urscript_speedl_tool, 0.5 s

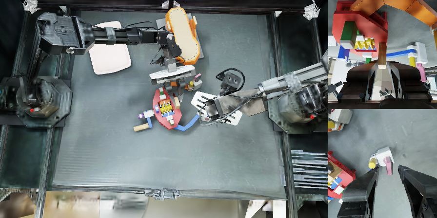R 167 831 231, 9 97 23, 88 3 -47, 30. L 52 856 280, 17 70 -70, 96 5 28, 14. Camera 937, 1 96 28, 100 -1 0

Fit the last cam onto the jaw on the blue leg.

speedl(in_tool([0.000, 0.001, 0.024, 0.07, -0.05, 0.01]), a=5) # right
rq_move(145) # right
speedl(in_tool([0.000, 0.000, 0.000, 0.00, 0.00, 0.00]), a=5) # left
rq_move(255) # left
